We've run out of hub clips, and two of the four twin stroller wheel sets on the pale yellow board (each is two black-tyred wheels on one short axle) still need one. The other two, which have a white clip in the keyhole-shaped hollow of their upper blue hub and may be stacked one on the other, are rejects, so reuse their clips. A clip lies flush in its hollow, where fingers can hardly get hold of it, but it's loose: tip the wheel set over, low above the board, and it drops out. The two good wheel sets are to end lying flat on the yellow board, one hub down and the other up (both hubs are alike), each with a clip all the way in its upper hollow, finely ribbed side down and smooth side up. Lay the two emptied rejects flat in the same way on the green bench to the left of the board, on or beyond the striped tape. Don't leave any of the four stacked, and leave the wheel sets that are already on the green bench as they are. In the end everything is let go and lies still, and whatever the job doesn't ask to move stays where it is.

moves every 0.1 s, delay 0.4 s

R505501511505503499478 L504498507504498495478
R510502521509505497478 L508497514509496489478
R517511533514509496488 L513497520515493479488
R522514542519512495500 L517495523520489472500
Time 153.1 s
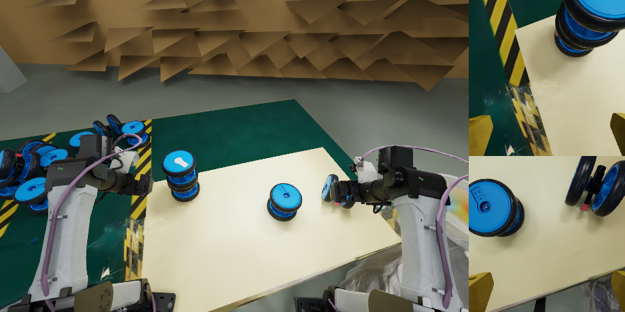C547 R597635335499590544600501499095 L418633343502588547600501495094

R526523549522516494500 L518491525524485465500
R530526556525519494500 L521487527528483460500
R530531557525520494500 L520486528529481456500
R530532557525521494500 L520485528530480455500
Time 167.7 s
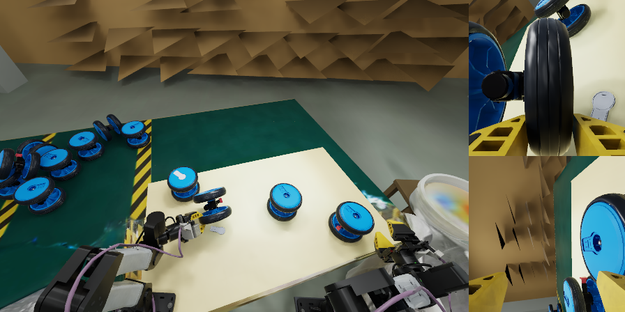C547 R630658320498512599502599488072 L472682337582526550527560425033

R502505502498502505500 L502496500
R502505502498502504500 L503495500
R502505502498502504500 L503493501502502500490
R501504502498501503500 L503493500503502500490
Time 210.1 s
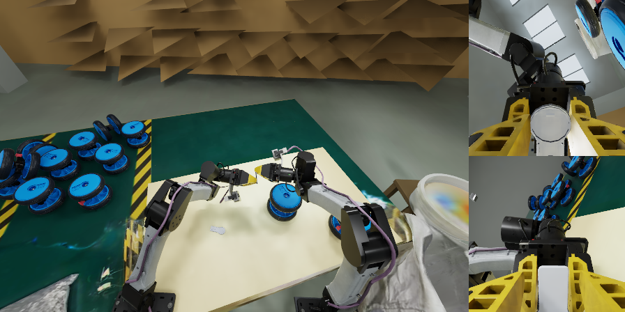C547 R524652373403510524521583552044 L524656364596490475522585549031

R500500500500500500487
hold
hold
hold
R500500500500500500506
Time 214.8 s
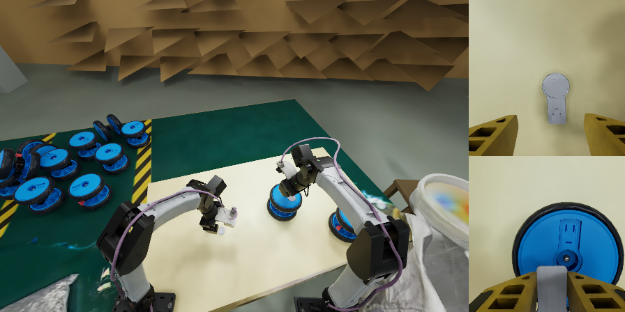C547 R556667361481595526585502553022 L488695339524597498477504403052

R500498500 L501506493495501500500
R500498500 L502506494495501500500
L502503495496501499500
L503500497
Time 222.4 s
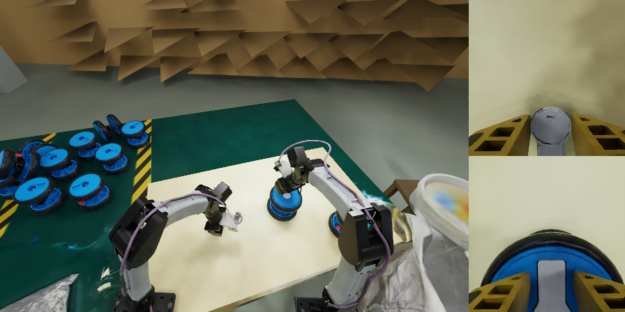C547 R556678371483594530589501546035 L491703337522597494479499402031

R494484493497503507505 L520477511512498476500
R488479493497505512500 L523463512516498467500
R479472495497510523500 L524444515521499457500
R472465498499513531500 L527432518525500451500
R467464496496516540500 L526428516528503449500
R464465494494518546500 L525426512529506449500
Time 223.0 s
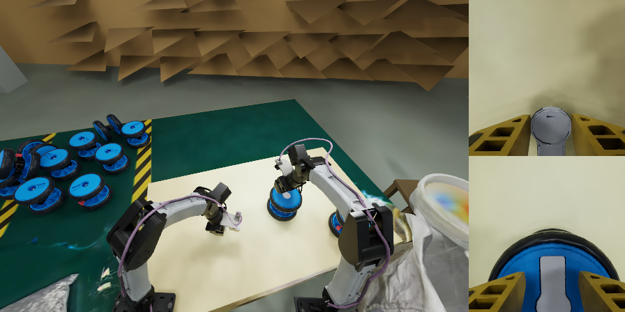C547 R555675370481594530589504545042 L493702338532595499479506402031

R462471490489517549500 L523425509531510451500
R460478487484514550500 L520422507533513452500
R459482487480510550500 L517421503536515455500
R460482487478507549500 L514420499538517457500
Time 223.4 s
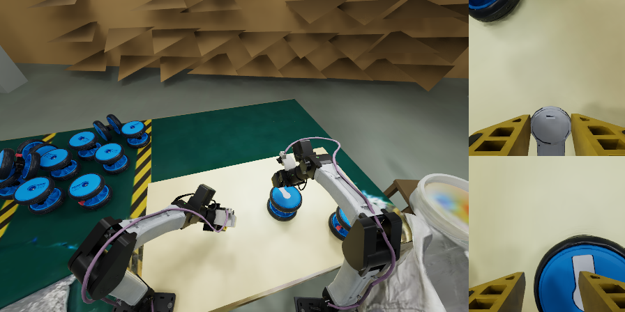C547 R549664369461586532590529532042 L497688339567573517488533406031

R461483486475503548500 L512426496538519462500
R462481485473499547500 L509434494538519467500
R462483484472494544500 L507445494534517473500
R462486484470490541500 L505452495531515477500
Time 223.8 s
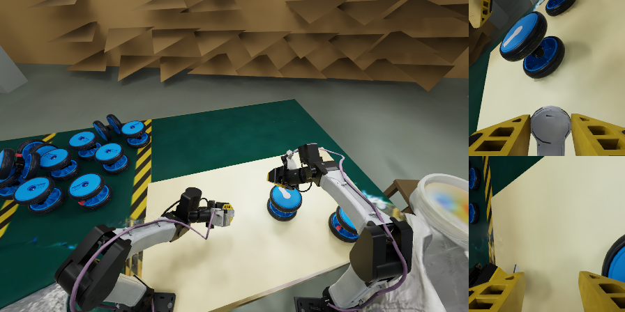C547 R539659365431567529571569509042 L502673341591534523498559419031

R462494483471487535500 L504462500523510484500
R460504483471485529500 L501472504515506489500
R463511483475486521500 L498480502509502493500
R468513485480489515500 L497487502505500495500
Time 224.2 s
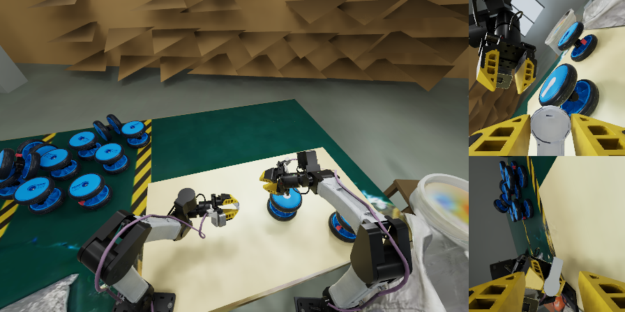C547 R529655361410539517537592484042 L506661341599502511505579439031

R477512488486493508500 L496492501503499497500
R483512490490495504500 L496493502502498497500
R490511493494497502500 L496494503501498497500
R495513495496497501500 L496494503501498497500
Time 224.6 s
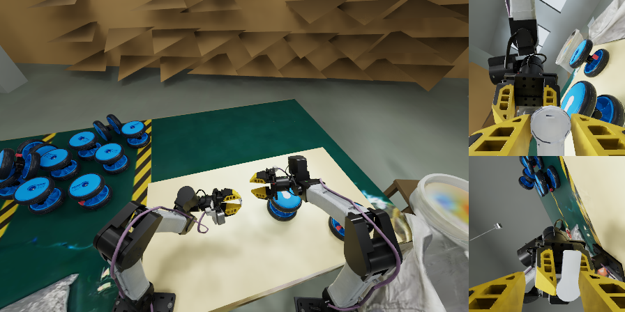C547 R518656356401517501515590459042 L508655342600492501508586450031

R498515496497498501500 L497495503
R498515496498498500500 L498497502
R498515496498498500500 L499499501
R499515496498498500500
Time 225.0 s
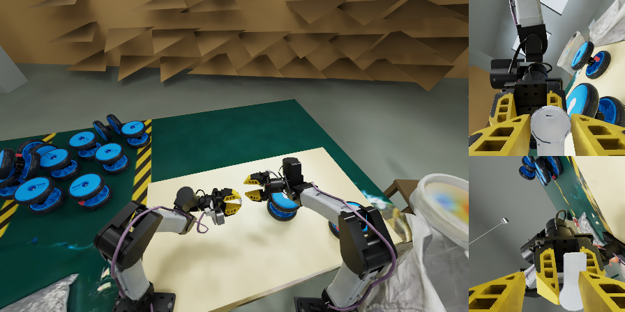C547 R513655354401513496513587452042 L507654341600490501509587451031

R498514497 L499501502
R499509497 L499501502
R499502498 L499502501
R500498499
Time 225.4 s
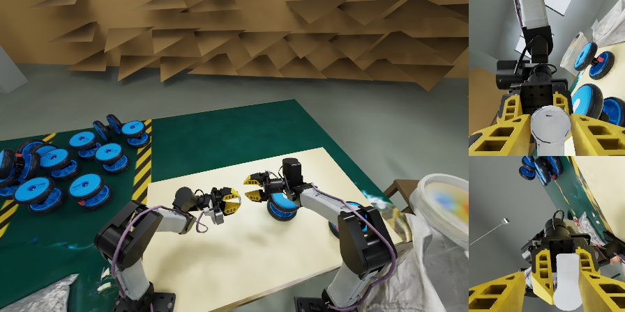C547 R513656354401513496513586451042 L507652342599488501511587452031

R500498500
hold
L500502499
hold
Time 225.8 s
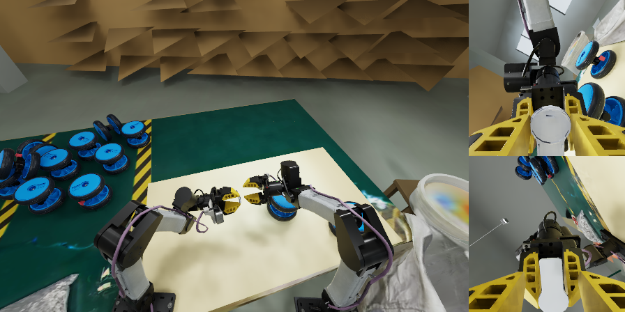C547 R513659353401513494514585449042 L507652342599488502511587452031

hold
hold
R495497500503501501500
R490495500505502502500
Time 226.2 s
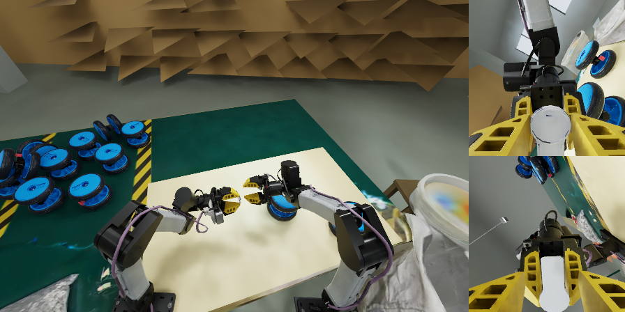C547 R513659353401512494514585450042 L507653342599488502511587452031

R484497496505502501500
R481498494503503501500
R484499495500503500500
R489499497499503499500
R496497502499503499500
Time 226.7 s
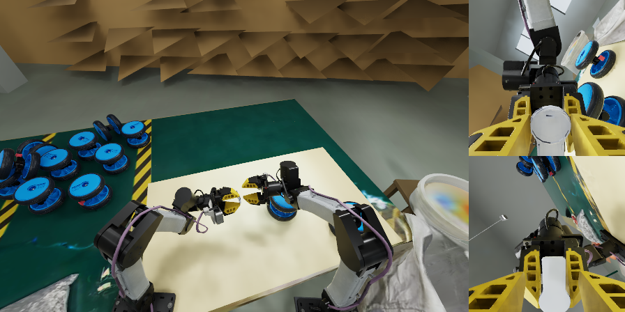C547 R511659352401511493513587453042 L507653342599488502511587452031

R500497504499503500500
R501496504499503500500
R501496504499503500500
R501497504499503499500
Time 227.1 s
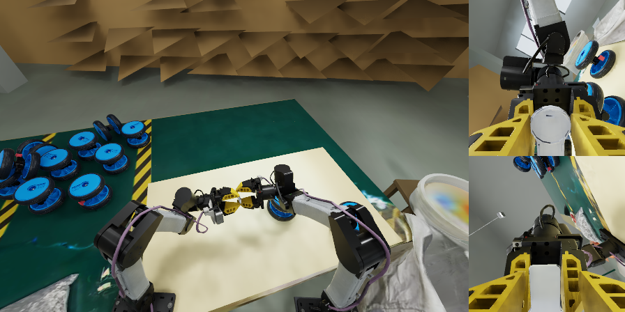C547 R505660349401511492514588454042 L507653342599488502511587452031

R501497504500503499500
R501497503
R501497502
R501497501
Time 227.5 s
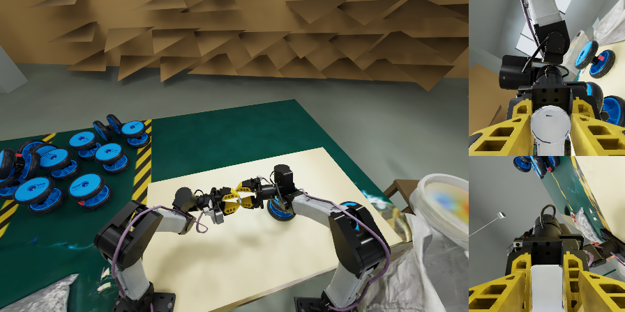C547 R505660349401511492514587453042 L507653342599489502511587452031

R501496500
R501496500
R501497500
hold
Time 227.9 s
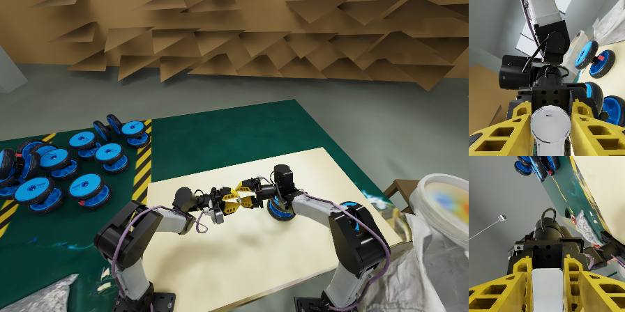C547 R505660350401512494513587453042 L507653342599489502511587451031

hold
hold
R499499500500500501475
R499499500500500501475
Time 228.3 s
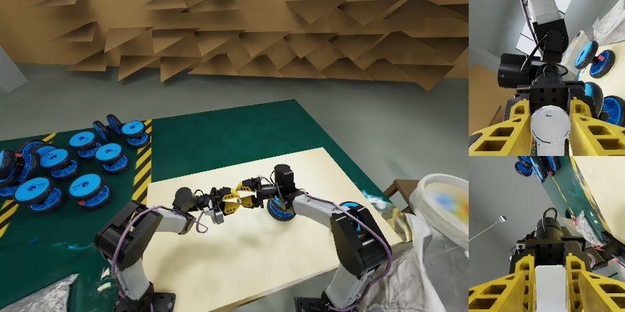C547 R505660349401512494513587453042 L507653342599489502511587451031

R500499500501500501487
hold
hold
hold
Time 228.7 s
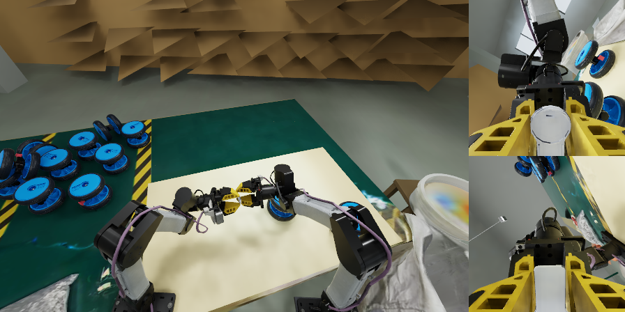C547 R505660349401512495513587452027 L507653342599489502511587451031

R499500500501500500506
hold
hold
hold
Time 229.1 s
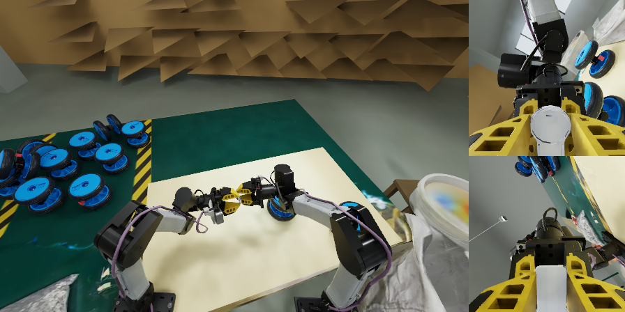C547 R505659350401512495513587452022 L507653342599489502511587452031

L500500500500500500522
L500500500500500500522
L500500500500500500513
hold
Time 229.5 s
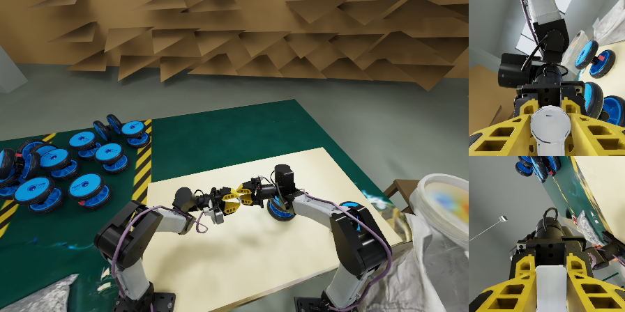C547 R505659350401512495513587452022 L507653342599489502511587452031

hold
hold
hold
hold
